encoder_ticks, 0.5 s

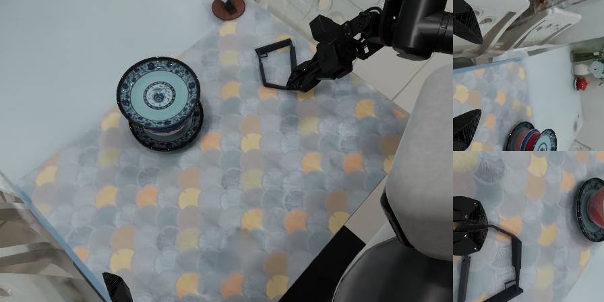R joints -6 -59 26 -95 -27 25 36, 436 -305 18, 38 48 -79, 79 -62 0, 3. L joints 19 10 28 -155 -14 74 -55, 379 332 232, 79 -22 -57, -27 -96 -1, 92. Camera 160 209 970, 26 -27 -93, -72 -70 0
1975,1381,2346,963,1743,2335,2455,3,2268,2163,2363,285,1884,2893,1424,92

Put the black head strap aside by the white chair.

1972,1383,2348,965,1746,2334,2458,21,2268,2163,2363,285,1884,2893,1424,53
